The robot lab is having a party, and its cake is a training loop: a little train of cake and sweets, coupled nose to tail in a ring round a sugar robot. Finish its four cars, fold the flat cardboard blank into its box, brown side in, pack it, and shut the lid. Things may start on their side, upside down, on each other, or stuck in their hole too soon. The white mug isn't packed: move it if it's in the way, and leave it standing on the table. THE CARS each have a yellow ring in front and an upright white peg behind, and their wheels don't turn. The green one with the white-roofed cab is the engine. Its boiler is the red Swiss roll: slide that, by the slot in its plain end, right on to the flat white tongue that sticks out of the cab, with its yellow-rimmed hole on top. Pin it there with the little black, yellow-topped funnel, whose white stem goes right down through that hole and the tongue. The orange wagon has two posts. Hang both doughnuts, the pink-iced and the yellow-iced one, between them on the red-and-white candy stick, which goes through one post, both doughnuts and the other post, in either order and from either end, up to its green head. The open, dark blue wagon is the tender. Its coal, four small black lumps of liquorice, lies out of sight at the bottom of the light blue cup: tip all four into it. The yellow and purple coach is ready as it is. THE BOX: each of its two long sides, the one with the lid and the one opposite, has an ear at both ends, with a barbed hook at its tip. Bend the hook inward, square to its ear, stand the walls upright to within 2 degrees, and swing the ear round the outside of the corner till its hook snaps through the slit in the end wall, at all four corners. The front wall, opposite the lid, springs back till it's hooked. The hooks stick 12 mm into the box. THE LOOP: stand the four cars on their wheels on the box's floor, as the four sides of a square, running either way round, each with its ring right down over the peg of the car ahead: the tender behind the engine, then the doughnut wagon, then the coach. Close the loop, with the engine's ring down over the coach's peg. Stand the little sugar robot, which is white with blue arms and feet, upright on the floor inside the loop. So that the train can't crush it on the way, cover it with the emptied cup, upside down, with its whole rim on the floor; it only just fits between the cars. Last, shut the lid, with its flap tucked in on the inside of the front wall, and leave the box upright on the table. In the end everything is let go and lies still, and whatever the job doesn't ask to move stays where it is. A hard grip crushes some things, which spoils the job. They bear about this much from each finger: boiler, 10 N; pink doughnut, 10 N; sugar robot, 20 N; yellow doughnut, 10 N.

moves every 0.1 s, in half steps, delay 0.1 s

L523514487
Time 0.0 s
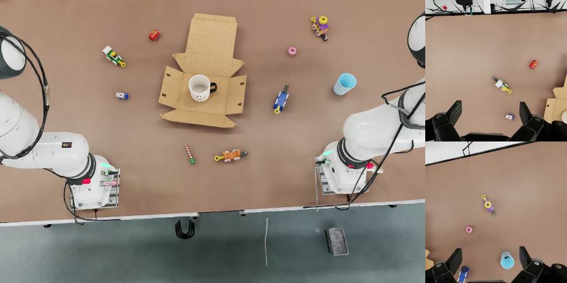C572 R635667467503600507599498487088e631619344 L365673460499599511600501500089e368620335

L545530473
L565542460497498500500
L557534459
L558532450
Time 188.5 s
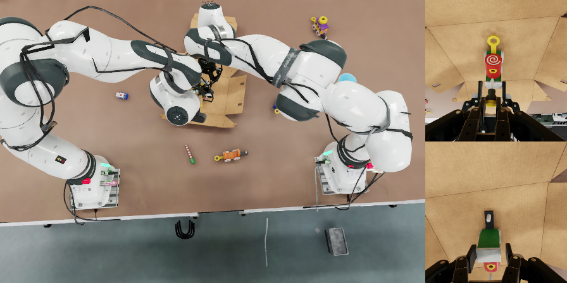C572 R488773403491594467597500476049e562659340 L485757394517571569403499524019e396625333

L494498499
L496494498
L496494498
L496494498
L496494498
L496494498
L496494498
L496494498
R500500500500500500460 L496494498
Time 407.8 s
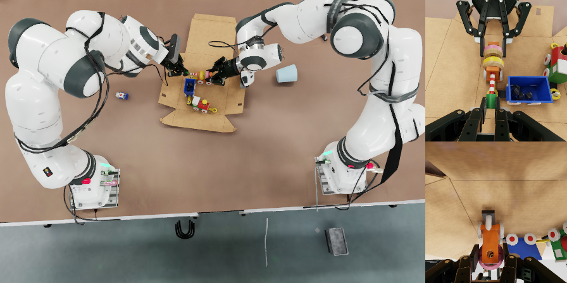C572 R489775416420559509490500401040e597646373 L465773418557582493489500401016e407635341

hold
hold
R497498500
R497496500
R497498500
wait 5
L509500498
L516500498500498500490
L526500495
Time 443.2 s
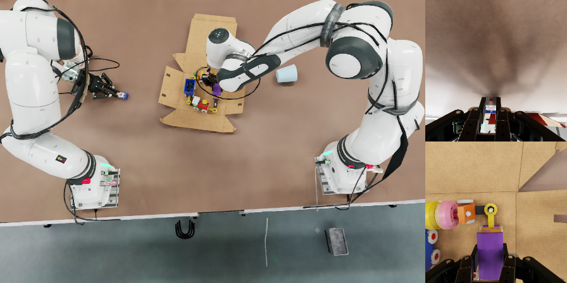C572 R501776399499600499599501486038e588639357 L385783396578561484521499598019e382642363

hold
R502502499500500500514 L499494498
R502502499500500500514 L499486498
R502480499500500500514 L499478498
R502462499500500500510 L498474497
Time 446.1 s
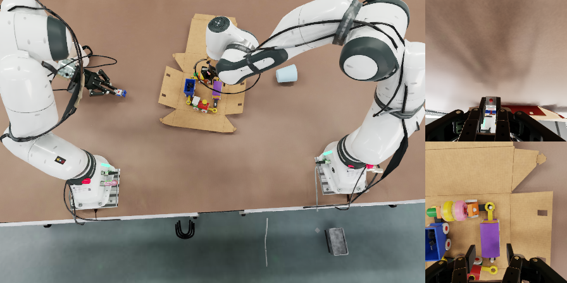C572 R502763398500600499599500485052e592633352 L385776396578561484521500598019e380636358

R494498502
R494498502
R495500504
R497500502
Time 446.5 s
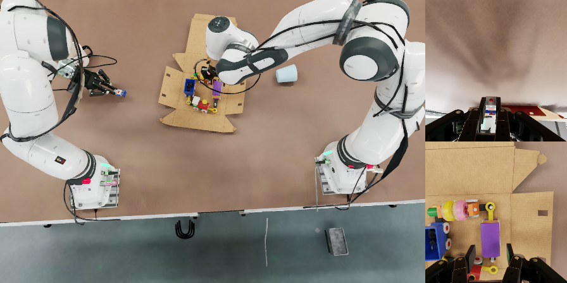C572 R502763398500600499599500486052e592633352 L385776396578561484521500598019e380636358

hold
hold
hold
R491488495500484500500
R482474486500468500500
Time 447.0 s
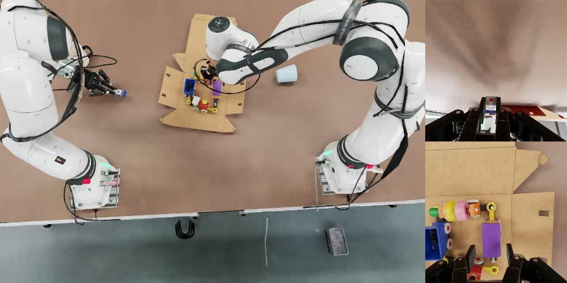C572 R502762398499600500599501487052e593633352 L385776396578561484521500598019e380636358

R472470481500456500500
R468468479499452498500
R470472480499450496500
R471478485501450494500
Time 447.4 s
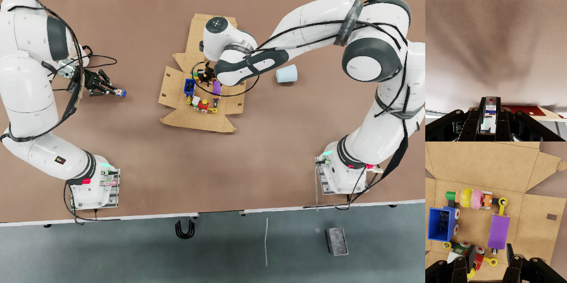C572 R498760395497600499600503505052e593632351 L385776396578561484521500598019e380636358

R471482489501450494500
R471486489502448496500
R471492492504448495500
R471496495504448495500
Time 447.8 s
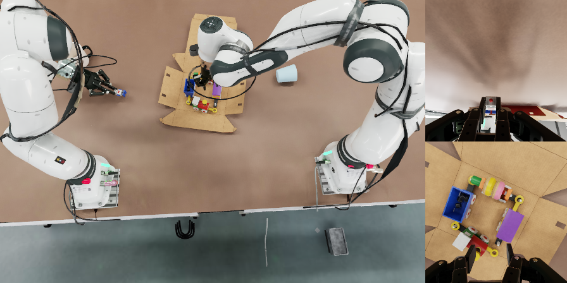C572 R493756390497600498594504534052e593632350 L385776396578561484521500598019e380636358

R468498497505446494500
R466502499505446494500
R462506499504446495500
R460510501504448495500
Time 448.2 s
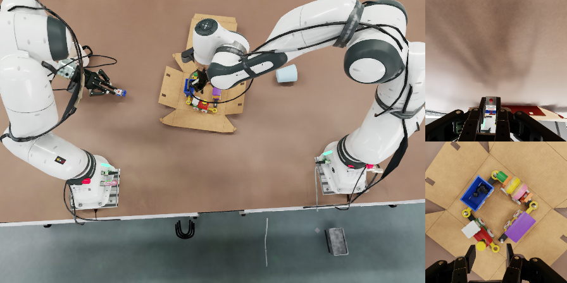C572 R490753386497600498581503558052e592632350 L385776396578561484521500598019e380636358

R461514502504448495500
R461516502504448495500
R461518502504448495500
R462518504504452495500
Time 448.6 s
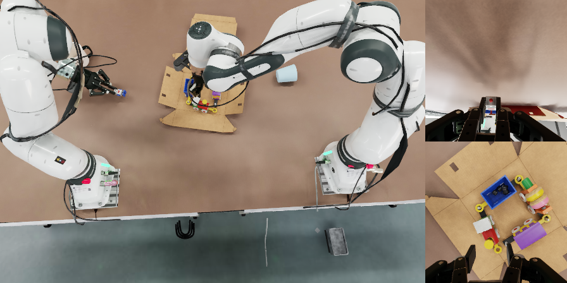C572 R485753383497600498563503578052e590634351 L385776396578561484521500598019e380636358

R468516507504462495500
R473518511504470495500
R477522513504476495500
R478524514505478494500
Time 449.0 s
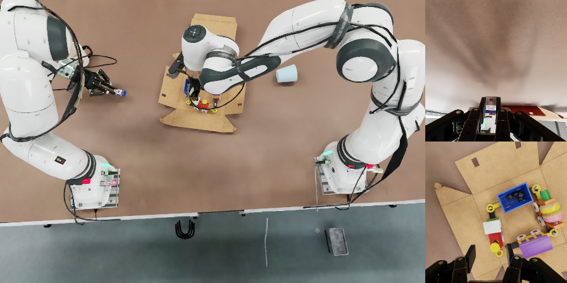C572 R482754381498600498546503589052e588636353 L385776396578561484521500598019e380636358

R477526513505478494500
R477524513504478495500
R480520513504484495500
R484518515505490496500
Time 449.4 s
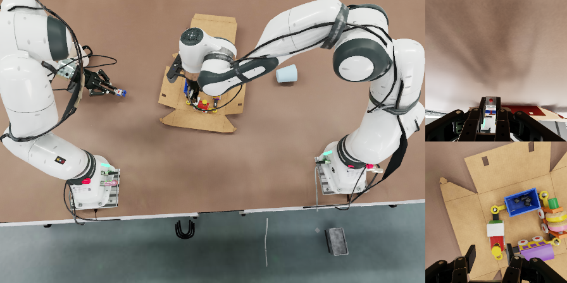C572 R480756380498600497537503593052e587637354 L385776396578561484521500598019e380636358

R486514518506496495500
R489512519506498495500
R489512519505498496500
R489512519505498496500
